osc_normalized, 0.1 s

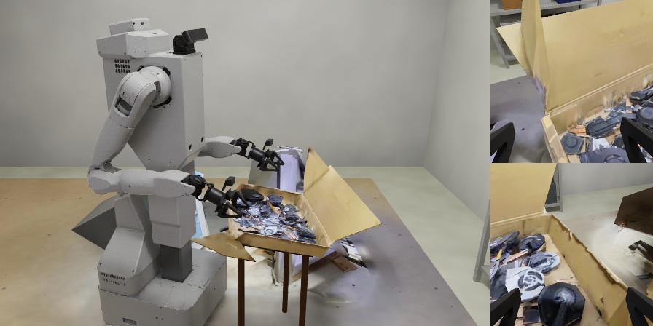R 443 -246 171, 93 1 -36, 1 -100 1, 89. L 452 236 185, 94 -2 -35, -2 -100 0, 89. Camera 961 -1655 914, -32 88 -34, 94 34 0

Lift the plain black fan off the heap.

[-0.011, 0.038, 0.003, -0.045, -0.049, 0.072, -0.08, -0.032, -0.025, -0.003, 0.071, -0.012, -0.033, -0.69]
